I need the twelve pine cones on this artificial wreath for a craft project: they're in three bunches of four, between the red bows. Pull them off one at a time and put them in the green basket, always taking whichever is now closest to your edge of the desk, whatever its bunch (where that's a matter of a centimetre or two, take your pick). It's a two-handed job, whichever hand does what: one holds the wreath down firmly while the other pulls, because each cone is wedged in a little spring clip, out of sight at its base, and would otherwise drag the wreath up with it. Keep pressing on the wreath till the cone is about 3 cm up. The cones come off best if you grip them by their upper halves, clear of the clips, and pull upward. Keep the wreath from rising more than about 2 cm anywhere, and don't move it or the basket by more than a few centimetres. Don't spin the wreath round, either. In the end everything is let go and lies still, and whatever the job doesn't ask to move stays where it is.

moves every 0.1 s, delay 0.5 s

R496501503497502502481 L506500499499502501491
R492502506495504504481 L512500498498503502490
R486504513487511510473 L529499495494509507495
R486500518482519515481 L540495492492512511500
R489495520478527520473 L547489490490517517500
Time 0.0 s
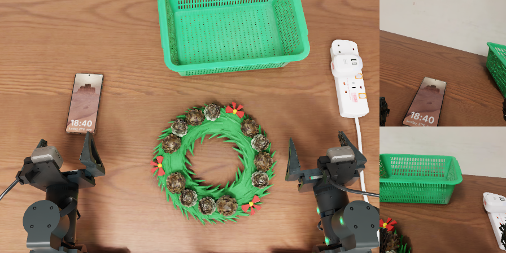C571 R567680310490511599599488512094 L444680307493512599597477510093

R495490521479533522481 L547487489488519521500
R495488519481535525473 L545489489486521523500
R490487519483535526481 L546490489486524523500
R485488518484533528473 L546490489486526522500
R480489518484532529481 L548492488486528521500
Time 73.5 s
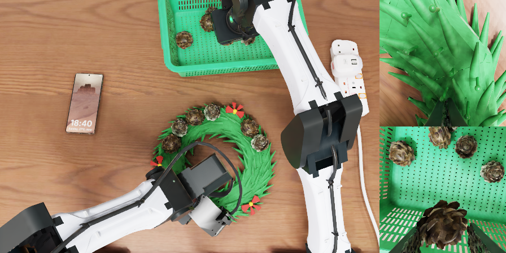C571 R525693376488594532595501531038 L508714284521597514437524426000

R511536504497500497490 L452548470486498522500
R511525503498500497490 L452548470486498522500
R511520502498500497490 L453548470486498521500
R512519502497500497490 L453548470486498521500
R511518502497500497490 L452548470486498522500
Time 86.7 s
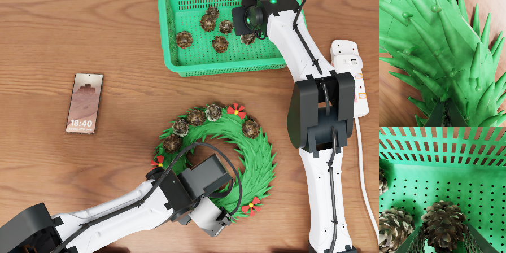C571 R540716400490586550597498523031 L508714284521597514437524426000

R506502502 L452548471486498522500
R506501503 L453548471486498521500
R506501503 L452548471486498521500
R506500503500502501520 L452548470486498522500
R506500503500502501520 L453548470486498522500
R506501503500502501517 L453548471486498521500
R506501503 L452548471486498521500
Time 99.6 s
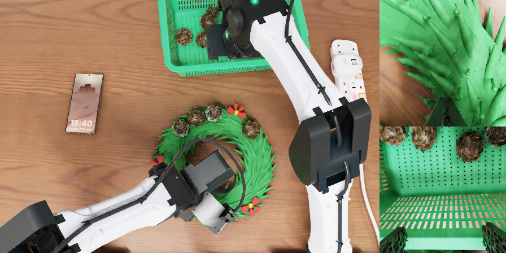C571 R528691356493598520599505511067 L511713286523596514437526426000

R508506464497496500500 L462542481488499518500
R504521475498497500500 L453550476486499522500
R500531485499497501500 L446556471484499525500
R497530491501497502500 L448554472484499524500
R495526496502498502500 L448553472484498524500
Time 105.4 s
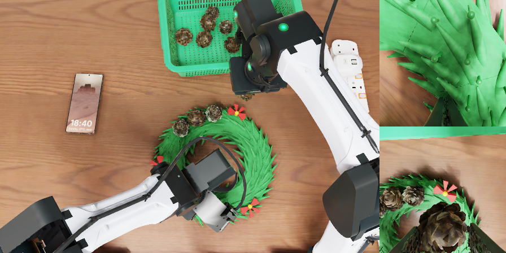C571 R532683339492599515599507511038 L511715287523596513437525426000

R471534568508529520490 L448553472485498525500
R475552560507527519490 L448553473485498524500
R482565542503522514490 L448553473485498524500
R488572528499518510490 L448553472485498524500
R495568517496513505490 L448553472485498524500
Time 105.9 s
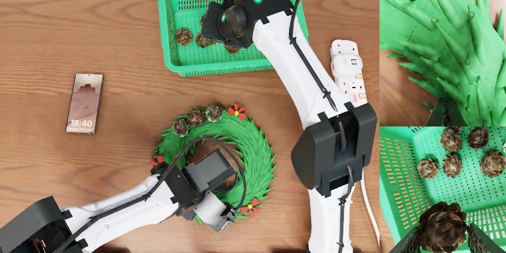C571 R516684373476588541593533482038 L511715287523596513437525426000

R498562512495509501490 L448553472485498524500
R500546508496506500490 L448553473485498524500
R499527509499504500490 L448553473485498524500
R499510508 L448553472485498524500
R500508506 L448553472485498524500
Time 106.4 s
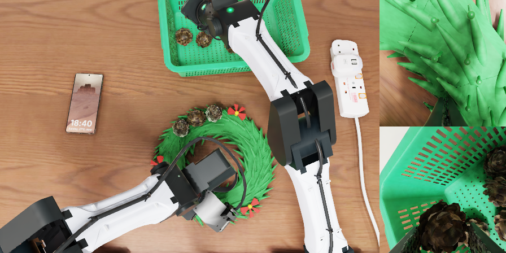C571 R505701396470574560575557467038 L511715287523596513437525426000

R501507504 L448553472485498524500
R501507504 L448553473485498524500
R501507504 L448553472485498524500
R501507504 L448553472485498524500
R501507503 L448553473485498524500
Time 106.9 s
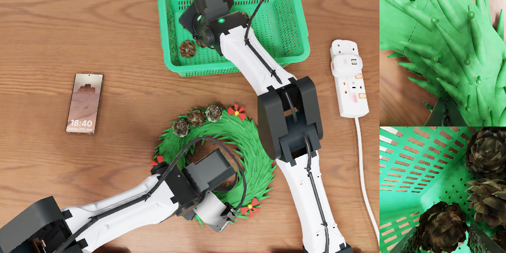C571 R505715398473576558574556461038 L511715287523596513437525426000

R501507503 L448553473485498524500
R501507503 L448553472485498524500
R501507503 L448553472485498524500
R501507503 L448553472485498524500
R501507503 L448553473485498524500
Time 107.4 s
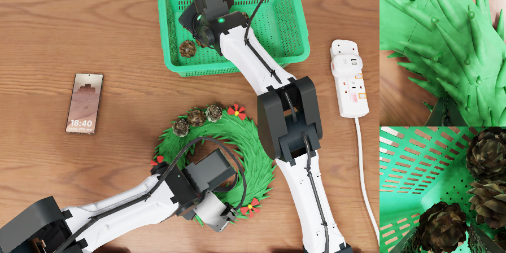C571 R505714399473576559573556462038 L511715287523596513437525426000

R501508503 L448553473485498524500
R501507501 L448553472485498524500
R501505500 L448553472485498524500
R501505500 L448553472485498524500
R501505500 L448553473485498524500
R501505500 L448553473485498524500
R501505500 L448553472485498524500
R501505500 L448553472485498524500
R501505500 L448553473485498524500
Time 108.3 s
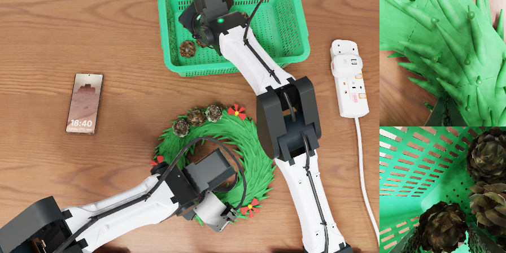C571 R505715399473576559573556461038 L511715287523596513437525426000

R501505500 L448553473485498524500
R501505499 L448553472485498524500
R501505499 L448553472485498524500
R501504499 L448553472485498524500
R501504499 L448553472485498525500
R501504499499500499514 L448553473485498524500
R501505499499500499514 L448553473485498524500
R501504499499500499512 L448553473485498524500
R502507498 L448553472485498524500
R502506498 L448553472485499524500
R502506498 L448553472485498524500
R503501496 L448553472485498524500
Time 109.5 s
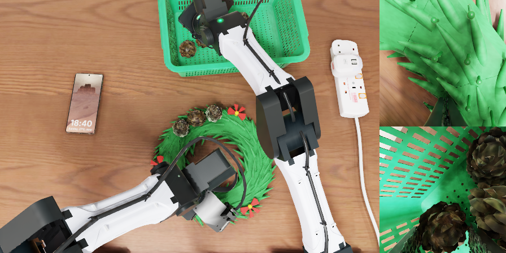C571 R504715400473576560573556461044 L511715287523596513437525426000

R504495494 L448553473485498524500
R507478487 L448553472485498524500
R510461480 L448553472485498524500
R512438469494500499500 L448553472485498524500
R511411466493500500500 L448553473485498524500
R503403459492501502509 L448553473485498524500
R495404455493501504509 L448553472485499524500
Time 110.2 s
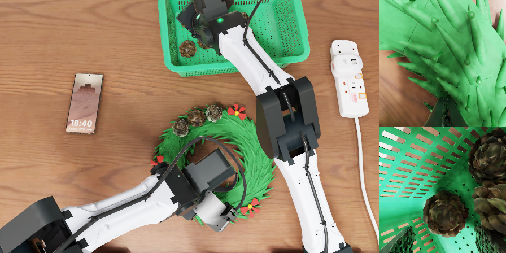C571 R505715399474576559573556460050 L511715287523596513437525426000

R486428440488501504512 L448553472485499524500
R479451430483501503509 L448553472485498525500
R476468424480501503513 L448553472485498525500
R475475423479502503509 L448553473485498524500
R477474427480503504512 L448553473485498524500
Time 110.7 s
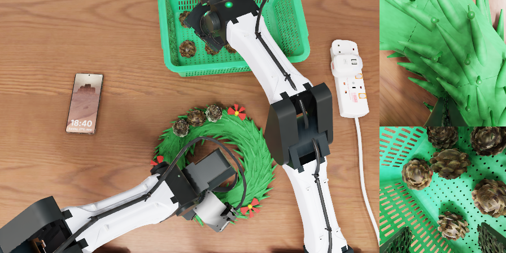C571 R511701382482590540576539448057 L511715287523596513437525426000

R479472432483504505509 L448553472485498524500
R481475442487504506500 L448553472485498524500
R485482445488504505500 L448553472485498524500
R489499452488504504500 L448553473485498525500
R492511459488503503500 L448553473485498524500
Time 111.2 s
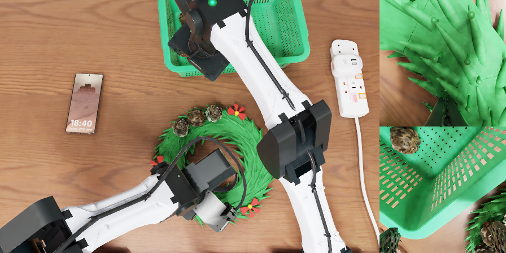C571 R506692351490599508578513439078 L511715287523596513437525426000

R494524470491503503500 L448553473485498524500
R495530477493502503500 L448553472485498524500
R497527483495502503500 L448553472485499524500
R498522487497501504500 L448553473485498524500
R498512491499501504500 L448553473485498524500
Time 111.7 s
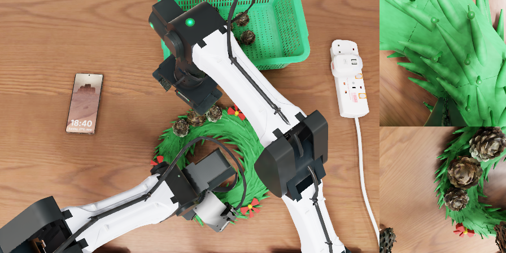C571 R501693329492599488576498435084 L511715287523597513437525426000

R499505491499501504500 L447553472485498525500
R498495493499501504500 L448553472485498524500
R498490493499501504500 L448553473485498524500
R497488494499501504500 L448553473485499524500
R497488494500501504500 L448553473485498524500
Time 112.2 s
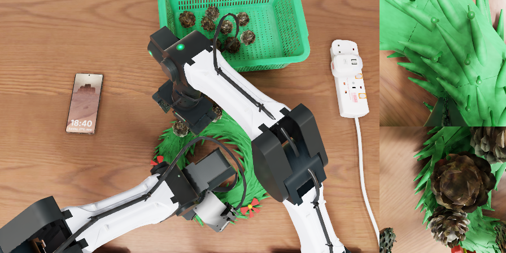C571 R500709325492598482575494435084 L511715287523597513437525426000

R497488495500501504500 L448553472485498524500
R498488494500501504500 L448553472485498524500
R498488494500500504500 L448553472485498525500
R498488494500500504500 L448553473485498525500
R497487495500500504500 L448553473485498524500
R497487495500500504500 L448553473485498524500
R497487495500500504500 L448553472485498524500
R497487495500500504500 L448553472485498524500
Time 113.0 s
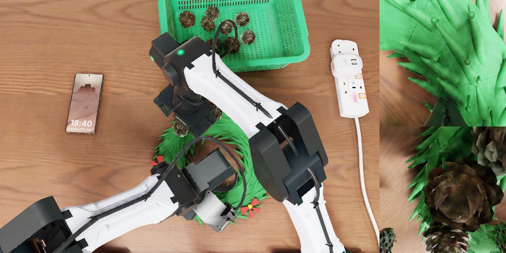C571 R500712324492598482575494434084 L511715287523597513437525426000

R497487495500500504500 L448553473485498524500
R497488496500500504500 L448553473485498524500
R498489496500500504500 L448553472485498524500
R498489496500500503500 L448553472485499524500
R499489496 L448553472485499524500
R498489497501500503500 L448553473485498524500
R498489497501500503500 L448553473485498524500
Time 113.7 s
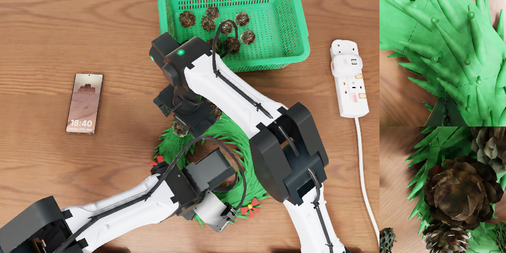C571 R500711324491598482575494434084 L511715287523597513437525426000

R499489496501500503500 L448553473485498524500
R499489496 L448553472485499524500
R499490496 L448553473485498524500
R499490497 L448553473485498524500
R498490497 L448553472485499524500
R498490497 L448553473485498524500
R498490497 L448553473485498524500
R498490497 L448553473485498524500
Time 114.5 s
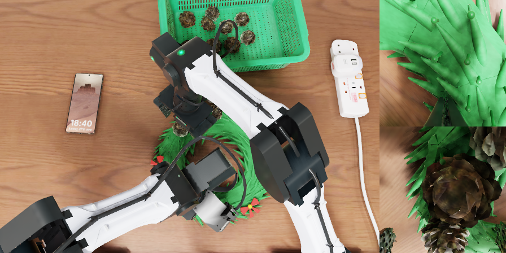C571 R500711323491598481575494434084 L511715287523597513437525426000

R498490497 L448553472485499524500
R498491497 L448553472485499524500
R499495498 L448553472485498524500
R500499498 L448553473485498524500
L448553473485498524500
L448553473485498524500
L448553472485499525500
L448553472485499525500
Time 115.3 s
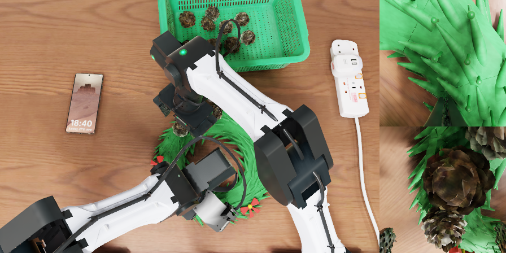C571 R500708323489598482575496434084 L511715287523597513437525426000

R500500500499500500460 L448553473485498524500
R500500500500500500460 L448553473485498524500
R500500501500500500460 L448553472485498524500
R500500501500500500460 L448553473485498524500
R500500501500500500468 L448553473485499524500
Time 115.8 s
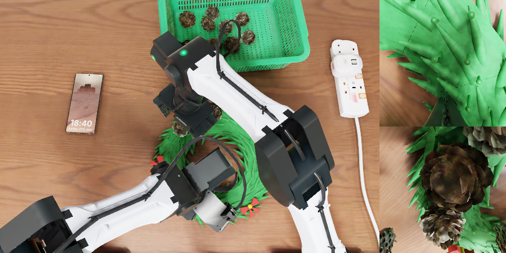C571 R500708323489598482575496434084 L511715287523597513437525426000

R500500501500500500472 L448553473485499525500
R500500501500500500472 L448553472485499525500
R500500501500500500472 L448553473485498524500
R497493502501500502490 L448553473486498524500
R494486503502500504490 L448553472485499525500
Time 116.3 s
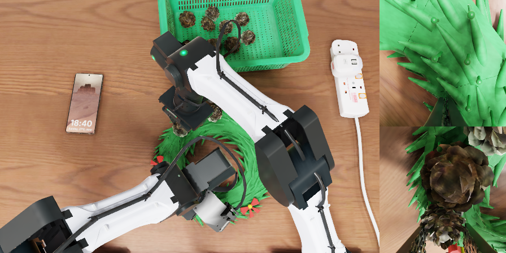C571 R499708322489598482575497434029 L511715287523597513437525426000

R493480503502500505490 L448553473485498525500
R492474504503500505490 L448553473486499524500
R492467504503500506490 L448553473486498524500
R492462505503500506490 L448553472485498524500
R493454505503499505490 L447553472485498524500
R495455506503498503490 L448553473486499524500
R511459513505490500490 L448553473486498524500
R525462520507482498490 L447553472485498524500
R545476531511470495490 L447553472485498524500
R563491543514462491490 L448553472485499524500
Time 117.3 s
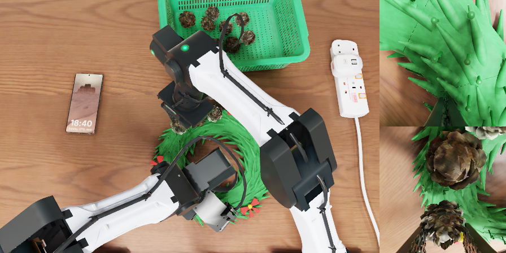C571 R499701322486597482575498434029 L511715287523597513437525426000

R571503545515455487490 L448553473486499524500
R571504544515450486490 L448553473486498524500
R565503543515447485490 L448553472485498524500
R561501543515446484490 L448553473485498524500
R556499545515446483490 L448553472485499524500
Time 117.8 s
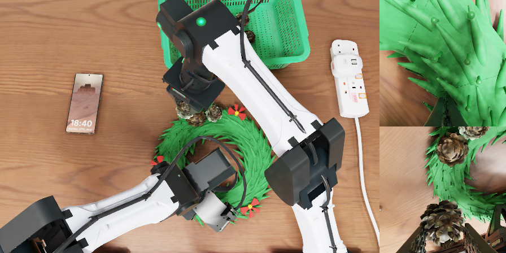C571 R505683326487598486585504448029 L511715287523597513437525426000

R553498547515446483490 L448553473486499524500
R548498550514447482490 L448553473486498524500
R545498550513447481490 L448553472485498524500
R539499552512448481490 L447553472485498525500
R535503554511448480490 L448553473486499524500
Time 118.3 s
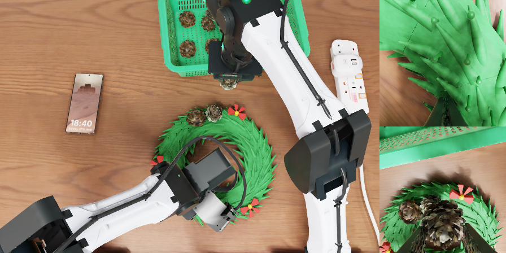C571 R527685343502600504600498502029 L511715287523597513437525426000

R531513558510449480490 L448553473486498524500
R528524563510449480490 L448553473486498524500
R523546560508450480490 L447553472485498524500
R518561555507450481490 L447553472485499525500
R510571539504458484490 L448553473486498524500
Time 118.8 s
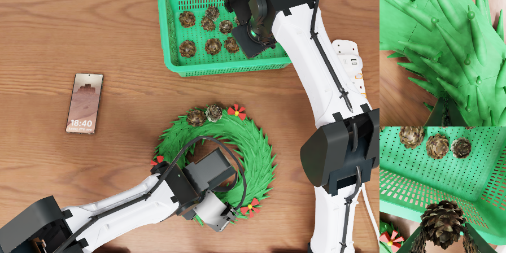C571 R542682367504594533575475561029 L511715287523597513437525426000

R506581523499465487490 L448553473486498524500
R503578511495477491490 L447553473485498524500
R503569506494486495490 L448553473485498524500
R505553503494493497490 L448553472486499524500
R506542502495497498490 L448553472486499524500
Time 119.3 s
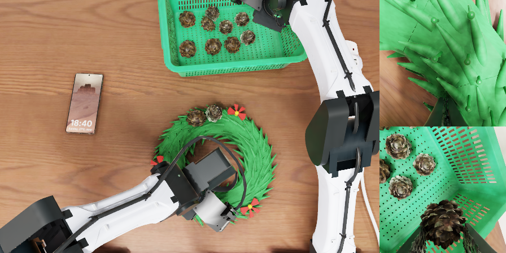C571 R549689392498584555529448580029 L511715287523597513437525426000

R507532501496499499490 L447553473486498525500
R508526501497499499490 L447553473486498525500
R508523499496499499490 L448553473486499524500
R508524498496500499490 L448553473486499524500
R508524498496500500490 L447553473486498525500
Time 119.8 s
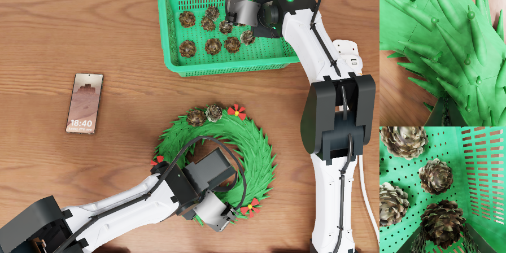C571 R548708398492584554505446584029 L511715287523597513437525426000

R508524498495500500490 L447553472486498525500
R508525497495500499490 L448553473486498524500
R508525497495500499490 L448553473486499524500
R509525498495500499490 L448553472486499525500
R509524498495500499490 L447553472486498525500
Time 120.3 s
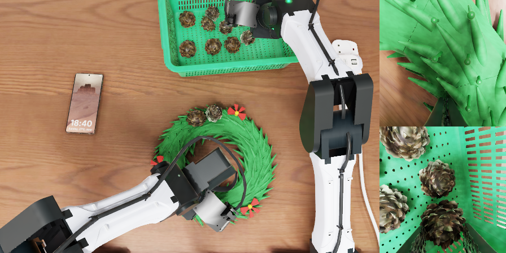C571 R548709399492583554504446584029 L511715287523597513437525426000

R509525498495500499490 L447553473486498525500
R509524498495500499490 L448553473486498524500
R508524498496500499490 L448553473486499524500
R508523498496500499490 L447553473486499525500
R509524498496500499490 L448553473486498524500
R509524498496500499490 L448553473486498524500
R508524498495500499490 L447553472486499525500
R508524497495501499490 L448553472486499525500
R509524498495501500490 L448553473486498524500
R509524498496501500490 L448553473486498524500
R508523498496500499490 L447553472486499525500
R508524497495500499490 L447553473486498525500
R509524497495500499490 L448553473486498524500
R509524497495501499490 L448553473486498524500
R508524497495501499490 L447553473486499525500
R509524497495501499490 L447553472486499525500
R509524498495500499490 L448553473486498524500
R509524497495500499490 L448553473486498524500
R509523498496501499490 L447553473486498525500
R509523498496501499490 L447553473486498525500
R508524498495501500490 L448553473486499524500
R509524497495500499490 L448553473486499524500
R509523498496500499490 L447553472486499525500
R508530498496500499490 L447553472486498525500
R508537497495501499490 L448553473486498524500
R509541496495501499490 L448553473486498524500
R509543495494501499490 L447553472486499525500
R509541494494500499490 L447553473486499525500
R509539494493500499490 L448553473486498524500
R509539493493500499522 L448553473486498524500
R509538493493501499522 L447553473486498525500
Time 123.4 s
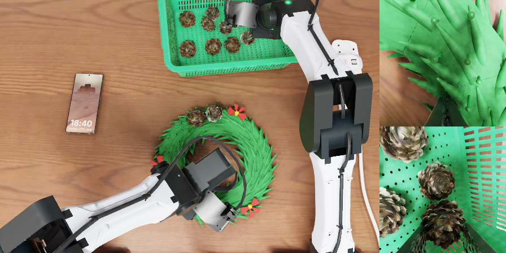C571 R548711399491583555503445583029 L511715287523597513437525426000

R509538493493501499519 L447553472486499525500
R509534493493501499500 L448553473486498524500
R508531494494500499500 L448553473486498524500
R508530495494500499500 L447553473486498525500
R509511493494500499500 L447553473486498525500
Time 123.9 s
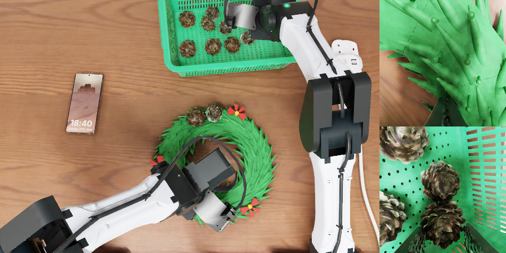C571 R548713400491582556503444583041 L511715287523597513437525426000

R509492491494501499500 L448553473486499524500
R509471489496500500500 L448553473486499524500
R508447494 L447553472486498525500
R504426486501499500500 L447553473486498525500
R500411480500498499500 L448553473486498524500
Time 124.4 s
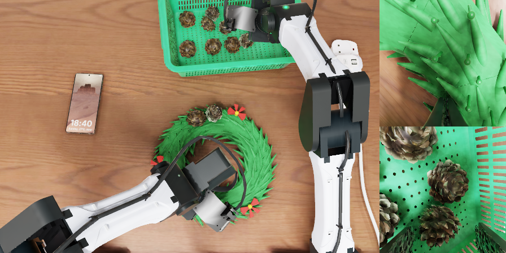C571 R548715399492583555503445584051 L511715287523597513437525426000

R487420470498496499508 L448553473486498524500
R475437460496495498508 L447553473486499525500
R459466448491494497512 L447553472486499525500
R450485442489494496509 L448553473486498524500
R450494439487495495513 L448553473486498524500
